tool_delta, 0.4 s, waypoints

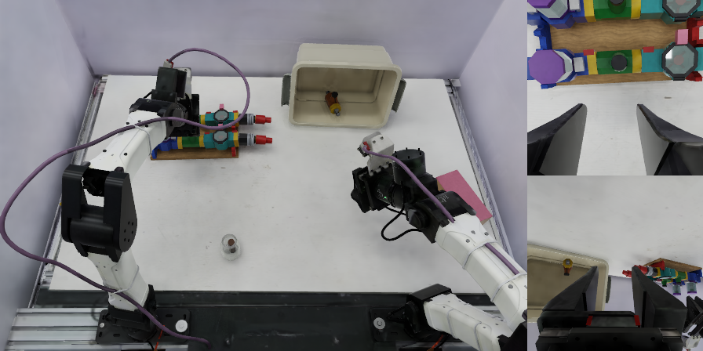R 235 802 456, -38 64 67, -87 1 -50, 42. L -196 808 633, -2 77 64, 100 0 3, 45. Camera 954, 1 85 52, 100 -1 0

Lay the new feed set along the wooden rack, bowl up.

R500499500500500500501 L499500496500500500501
